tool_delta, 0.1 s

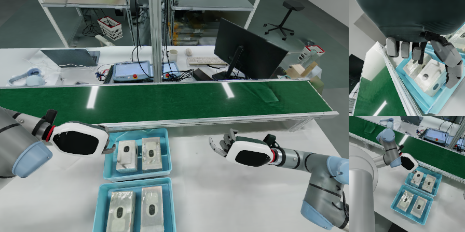R 244 601 281, -51 58 64, -77 -64 -4, 94, tips 39 55 200, 46 165 207, 32 113 125, 3 132 143, -23 143 118. L -276 610 254, -3 97 25, 99 0 14, 88, tips -27 64 201, -35 167 209, -19 114 125, -3 124 104, 17 127 84. Camera 825, 5 83 55, 100 -6 0

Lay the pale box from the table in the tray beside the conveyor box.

done
